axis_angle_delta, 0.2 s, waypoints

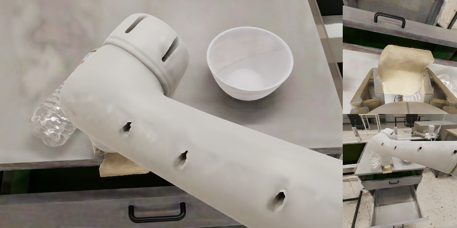R 563 69 30, 33 10 -94, -28 96 0, 75. Camera 160 2 649, 59 1 -81, 1 -100 0

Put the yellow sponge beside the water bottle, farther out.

position: 0.4 -0.5 1.9; rotation: 0.41 0.18 -0.89 0.1; gripper: 3.5
